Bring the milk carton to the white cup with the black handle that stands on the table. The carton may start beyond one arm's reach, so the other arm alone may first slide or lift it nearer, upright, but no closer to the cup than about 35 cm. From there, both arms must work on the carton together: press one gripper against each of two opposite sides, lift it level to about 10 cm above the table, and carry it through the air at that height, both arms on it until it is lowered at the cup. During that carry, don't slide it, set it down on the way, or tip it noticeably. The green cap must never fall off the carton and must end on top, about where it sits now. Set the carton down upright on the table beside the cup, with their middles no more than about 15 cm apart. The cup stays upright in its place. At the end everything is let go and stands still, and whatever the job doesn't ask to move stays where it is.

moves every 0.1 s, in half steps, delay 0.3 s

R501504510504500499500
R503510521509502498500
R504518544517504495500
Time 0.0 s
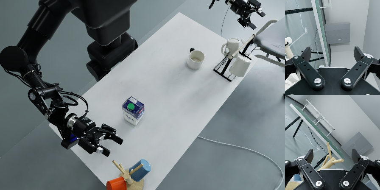C563 R485670282585497447460431440088e387654361 L645682442561508421498401488088e555655515

R506524561523504493500
R505516546516502497500
R506516543516502497500
R505520554522504494500
R507528566524504495500
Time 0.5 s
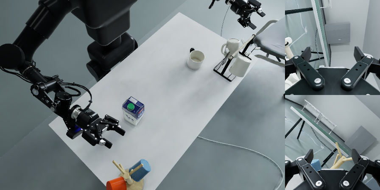C563 R486675292583502445456441432088e383653363 L645682442561508421498401488088e555655515

R507526566523504493500
R508526567526504493500
R508526564526504493500
R507526566523504493500
R507530568526506493500
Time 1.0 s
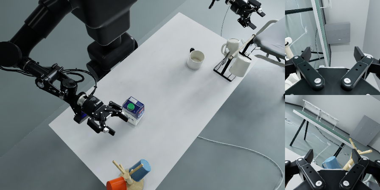C563 R488681306581510442450459424088e379654366 L645682442561508421498401488088e555655515

R508532567526504493500
R510532566523504493500
R507536566524504495500
R508534564524504495500
R504522541516502497500e496542538
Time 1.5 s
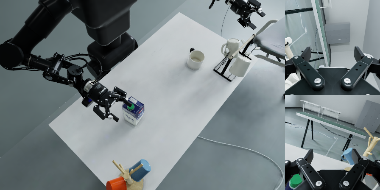C563 R489688322579517441444479420088e377659371 L645682442561508421498401488088e555655515

R505518533513502497500e497542542
R501518528512504495500
R502516530512502495500
R501516526510502496500
R503512521507502499500e501528534
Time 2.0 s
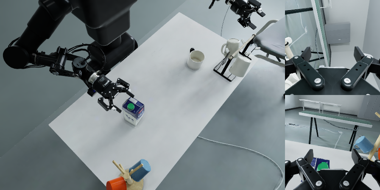C563 R491695334578523442442493419088e377667379 L645682442561508421498401488088e555655515

R502510517504502499500e500530537
R501506513506502498500
R501508513506500498500
R502506514506500498500
R502510514e502522533
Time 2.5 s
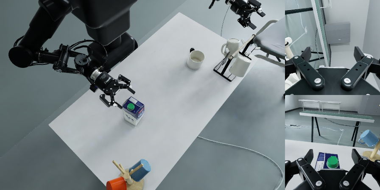C563 R491698338578525442441498420088e377673385 L645682442561508421498401488088e555655515

R501506510504502499500e503522534
R498504501
hold
hold
hold
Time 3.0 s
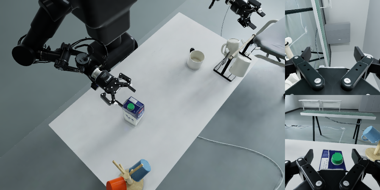C563 R491700341578526443440502420088e378676389 L645682442561508421498401488088e555655515

R500508497
R500516497
R504534499
R506546498
R504552499e514522519
R504546499e514520519
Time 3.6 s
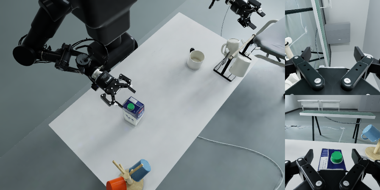C563 R492703340578526442440502420088e379677390 L645682442561508421498401488088e555655515

R502530499
R500520500
R503516500
R501512502498500501495
R503504503498500501495
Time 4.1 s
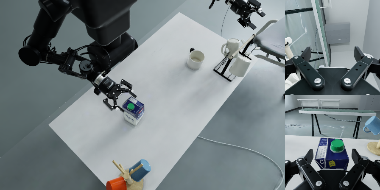C563 R492712340577526442440502420088e381680393 L645682442561508421498401488088e555655515

R501500502500500500489
R501500502500500500489
R501500502500500500489
R501500502500500500489
R501500502500498500489
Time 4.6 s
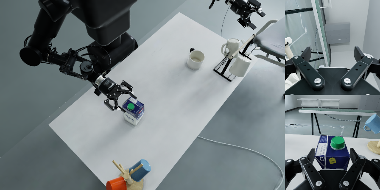C563 R492713340577526442440502420076e382681393 L645682442561508421498401488088e555655515

R501500502500498500489
R500500500500500500489
R502500499500500500489
R502500499500500500495
R500500500500500500495
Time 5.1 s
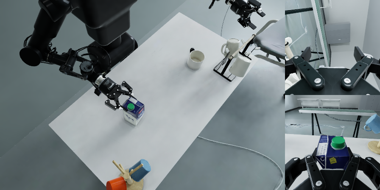C563 R492713340577526442440502420065e382681393 L645682442561508421498401488088e555655515

R500488500500500500495
R500476500500500500505
R499468498
R499470498
R499480498
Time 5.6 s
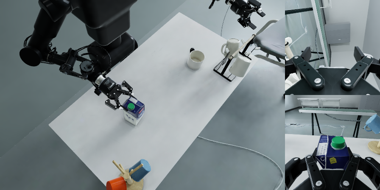C563 R493711340577527442440502420065e381680393 L645682442561508421498401488088e555655515

R500492500
hold
hold
hold
R509500511 L492500497500500503500
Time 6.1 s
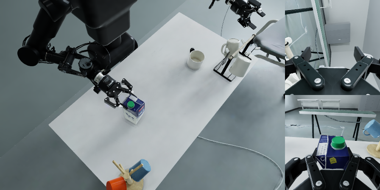C563 R492708340577526442440502420065e381680393 L645682442561508421498401488088e555655516

R520500523 L482498495501502504500
R537500539500496497500 L471498494501504507500
R548500551 L464496495502504509500
R541502547e532532533 L465498493502504509500
R538504544502498499500e533530538 L454494490502506511494
R541510544 L439494485503506516494
R534510536503496500500 L447494488503506513500
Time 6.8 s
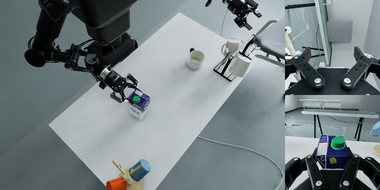C563 R501708349578526443441501419065e386684396 L638681440559512420504401488088e554651523

R521512521 L445494489503506513500
R511518512e513510521 L437494486503506516500
R509520511e511508522 L433492484503508516500
R504516505 L433492484505508514493
R501512502 L432492483503508516493
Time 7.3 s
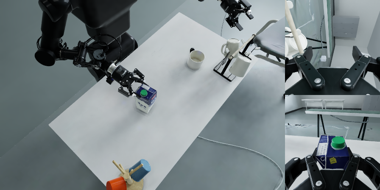C563 R507710357579526445443502418065e392689401 L623680436552522417517403485083e552645531

R501508502 L435492483503508516500
R501506502500500500523 L436494484503508516500
R503502503499500498523 L433492481503508516500
R501502502500500500516 L436492482503506513500
R492502507497496503500 L436494479502506514493
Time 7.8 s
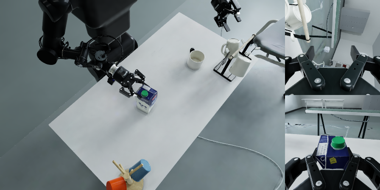C563 R508713357579526445442502418071e392690403 L606678431542532415530407480076e550639536

R484502512495494504500 L432500474503508516493
R482502513495492504500 L439500476502508514495
R473502518493488504500 L441504472502508514495
R463502524487484506500 L438510469502506514500
R460506524488484508500 L440510468501506513500
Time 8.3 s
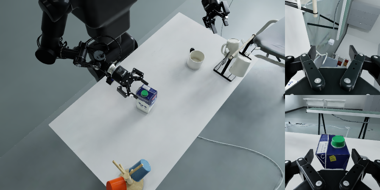C563 R505713359580526446445499417087e389688402 L589678426532539414542412476070e549637538

R468504515488482508495 L441516466503508513495
R471504507487480509495 L442522463502508514500
R473504502487482509500 L443520462501508513500
R475504498485482510493 L442524463502506514495
R478504496485480510495 L440524462502506514500
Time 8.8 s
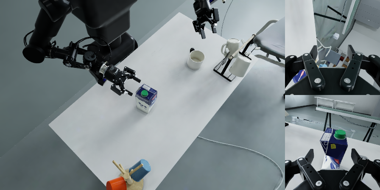C563 R497714363586526456459487410083e380680398 L575682418522545413551419471063e551640534

R479504494485480508495 L440524462502508514500
R482506489485482508490 L442524461502508514495
R484508485485482510495 L440526459502508514500
R488504484485482510494 L444526464503506513500
R492504478484480509489 L444526464503506513495
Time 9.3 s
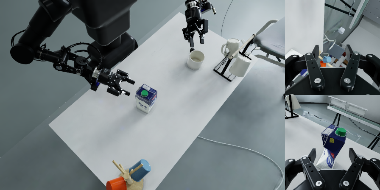C563 R492714363591527468475473407074e375672389 L562688409512549413558426467057e554647527

R495504476484480509495 L440524462502508514500
R496504474485482510492 L444524464502506514500
R497504476487482509489 L446526462502506514495
R496504474484482509489 L442526461502506514500
R496504474485482508492 L444524464503506513500
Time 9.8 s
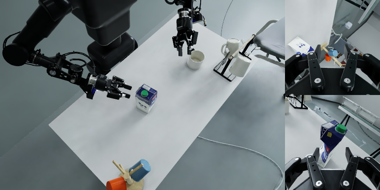C563 R491715359593532481495460409062e374666381 L548694400502552414565434462051e555654517

R502504475485482508490 L444524464501506513500
R508504472484482509492 L443526462501506513500
R509502476484482509500 L444526464503506513500
R516504478484480509500 L447528464503506513494
R524504476482478510500 L446528460502506511494
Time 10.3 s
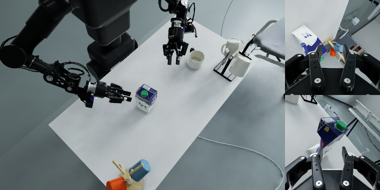C563 R491716354593536492513448415044e377662374 L534701391491552415570443457047e554661507

R523502477487482509500 L454526466501504510500
R524502476485482508500 L457526463501504510500
R526504475482478510500 L457532460502504509500
R521500479488484508500 L464524468502504506500
R519500486488486505500 L471518473501502504500
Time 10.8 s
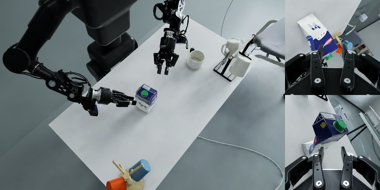C563 R497718349590543503532439427043e384662367 L523708382483553417574451454042e550668496

R518504493488482508500 L476520473
R516502491488484508500 L478520474500502503500
R512500492491490505500 L484514482
R507502502493490504500 L488510486
R505502506491488505500 L488510486500502503500
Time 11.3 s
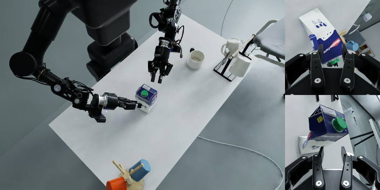C563 R501718346586550511546434441043e391662362 L516713374479553418575454452042e546672488

R505502506491488505500e514480483 L489508488
R505500503493490504500e514478483 L492508491
R502500499494492505500 L492506491
R501500502491492505500 L492508491
R503502503491490505500 L491508489
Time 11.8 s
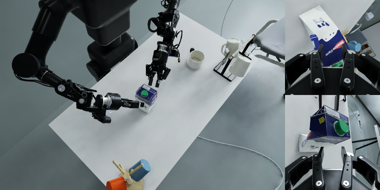C563 R503718348583554516554432450043e395660359 L513716372478553418575456451042e544673485

R501500504495492504500 L493504492
Re506486492 L497502497
Re502486493
R499500496
hold
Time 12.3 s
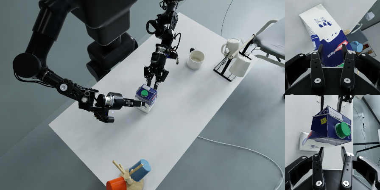C563 R504719349580557518559432457043e397658357 L512717370478553418575456451042e542674483

hold
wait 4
R500500503 L497498497
R502500506 L493498492
R506500513 L489498488501498502500
R507500518 L487498485
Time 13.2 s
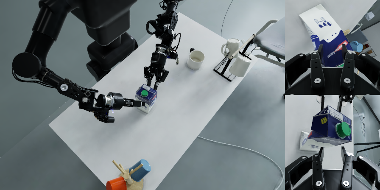C563 R504719348580558518559432457043e397657356 L512717370478553418575455451042e542674482

R507498520 L487494485
R507498520e503488495 L489492488
R505492517e501482492 L493486492
R503484519 L490476495
R505460517 L490452495
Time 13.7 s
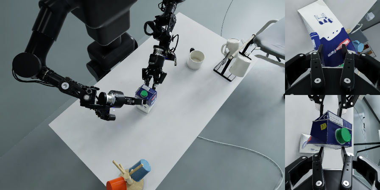C563 R505718351580558517559432456043e397656356 L510717367479554418576456452042e541674480

R503440516 L490434495
R505426514500494497500 L490420495e526462493
R506422516500494497500 L492416497e527456492
R506422516e492448491 L492414497
R503424516e493446492 L492416497
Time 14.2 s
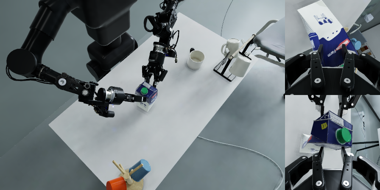C563 R505709351579559516559432456043e395649355 L510707367479554419577457452042e543670478

R503444516 L490436498
R503462516 L490454498
R502480517 L489474499e509478495
R503492516 L490484498e507482496
R505496517 L490490498
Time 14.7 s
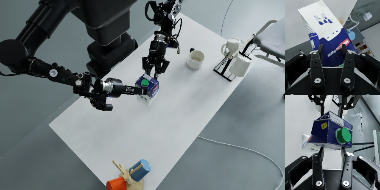C563 R505693351580558516559432457043e394640353 L510692366480554419576456452042e547663477

R505496517 L490490498
R503498516 L490490498
R503498516 L490490498
R505498517 L490492498
R505498517 L490492498
R512498526 L498492507
R522496534 L508492515
R538496552502494499500 L525492531
R551496564502494499500 L537494545
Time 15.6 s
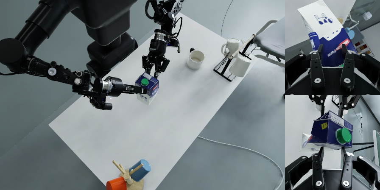C563 R506693351580559516559432457043e395640353 L511691367480554418576456452042e549660478

R544496562503494497500e535504488 L533494538
R545494564503494497500e539500487 L534496539e524474546
R552494569502494499500 L539494545e525470556
R557492575503492497500 L549494550
R536494556503492497500 L526494530
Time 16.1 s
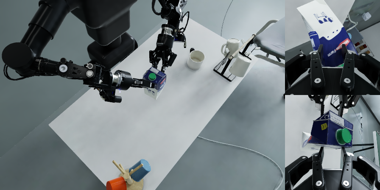C563 R515693360579559515559432456043e401642351 L519691376479554418576457452042e554658488

R536494556503494497500 L526496530
R547494563e553506494 L533494540
R556492576503492497500e564504494 L545494551
R536492556502492499500 L525496531
R535494555503494497500 L525496531
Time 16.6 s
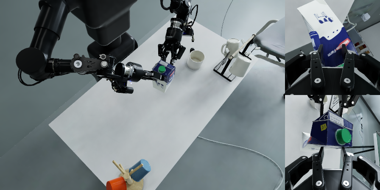C563 R527693370580559515559432456043e412646350 L531691386479554418576456452042e557653500

R547496563 L533494540
R555494572503494497500 L545494548
R536492553502494499500 L525494529
R536492553500494497500e548498506 L525496529
R547494563502494499500e560498511 L533494540
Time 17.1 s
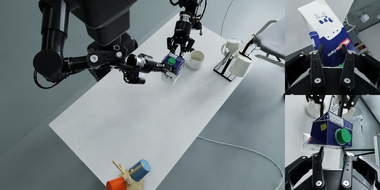C563 R538693381579559516559432456043e425648350 L542691397479554418576456452042e558649511

R555494572503494497500 L543494550
R536492553503494497500 L524494530
R533496553502494499500 L524500530
R545500561 L533500538
R549498569503494497500 L540502542
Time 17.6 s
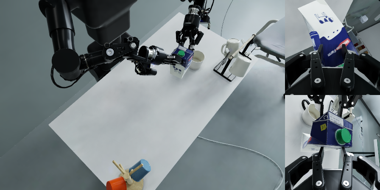C563 R547692390580558516559432457043e438649353 L552691406480554418576456452042e557645520

R540520558502496496500 L530524535e498488513
R532544552 L522548528e500498500
R516532539503494500500e524512519 L508536515
R505536524503494500500e511512512 L496538501
R502546517 L490548495
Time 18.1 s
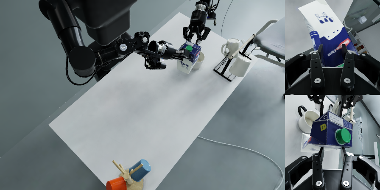C563 R557698400580558515558431457043e448653358 L562696416479553418576456452042e556644524

R499556520 L485556498
R500534518 L488534495
R500524518 L488526495
R500522518 L488524495
R499524520 L488524495
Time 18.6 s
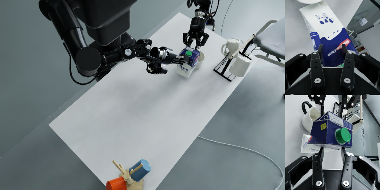C563 R558709401579559516559432457043e450657362 L563708417480554418576456452042e556647522

R500518518 L488518495e504504486
R500514518 L488514495e504500486
R502510517 L489510494
R502506517 L491506492
R502506517 L489506494
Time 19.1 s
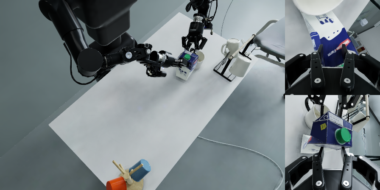C563 R558715401579559517560432457043e450660363 L563714417480554418576456452042e556650520

R500508518 L488508495
R500506518 L488508495
R500502518 L489502494
R501498520 L489498494
R501496520 L489498496
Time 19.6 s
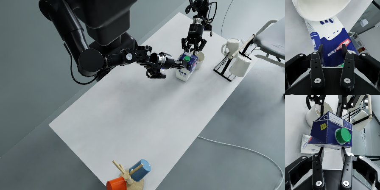C563 R558718401579559516559432457043e450661364 L563717417480554418576456452042e556651519

R500496518 L489498496
R500496518 L488496495
R500496518 L488496495
R500496518 L489498496
R500498518 L489498496
R499500517 L489498496
R498502513 L490500498
R495504504 L495502504
R492508497 L499504508
R486496483 L509494519500498503500
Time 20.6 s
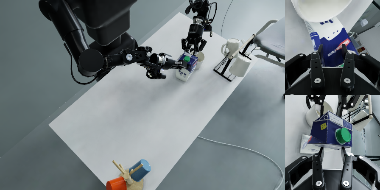C563 R558718401580558517559431457043e449661363 L563717417480554418576456452042e556651519

R479484470 L518482530500492503500
R480456467 L523458536500482500504
R480436467 L524440537502476499500
R481422466500500497519 L523426538500472500520
R478418466500500497519 L524418537500466500518
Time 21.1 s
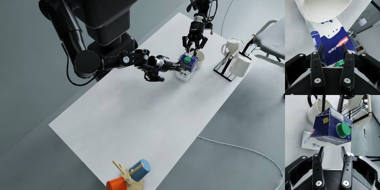C563 R554715396579558519560432458043e445659360 L566713421484553417579457457042e554647524

R485434473499500498520 L518436530500474500519
R490452482499500498510 L510456521499484498510
R495476494500500500506 L506478510502492499505
R499492498 L500492503
R500498503 L497496500
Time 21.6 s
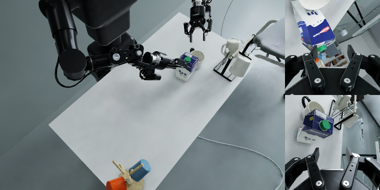C563 R550698389580558518559432458068e439651354 L571697429503552415587456477068e551636535

R500498503
R500498503
R500498503
hold
hold
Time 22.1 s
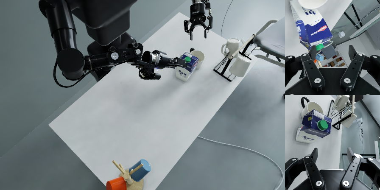C563 R550697388580558518559432458070e439649353 L571696429504553415587456477069e550634536

hold
hold
hold
hold
hold
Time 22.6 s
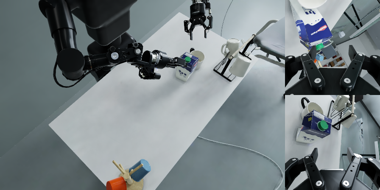C563 R550697388580558518559432458070e439649353 L571696429504553415587456477069e550634537

hold
hold
hold
hold
hold
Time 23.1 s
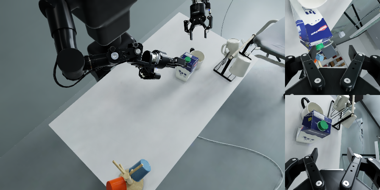C563 R550697388580558518559432458070e439649353 L571696429504553415587457477069e550634537

done
